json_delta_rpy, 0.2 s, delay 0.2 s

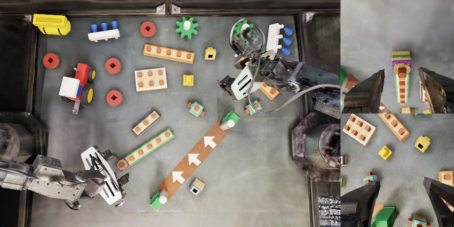R 190 -161 132, 24 46 -86, 65 -73 -21, 65. L -59 140 43, 14 -21 -97, 83 55 0, 54. Camera -6 -8 861, 12 1 -99, 0 -100 -1

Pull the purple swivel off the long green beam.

{"right": {"position": {"x": 0.6, "y": 0.0, "z": 0.0}}, "left": {"position": {"x": 1.0, "y": -0.5, "z": -5.7}, "grip": 0.82}}
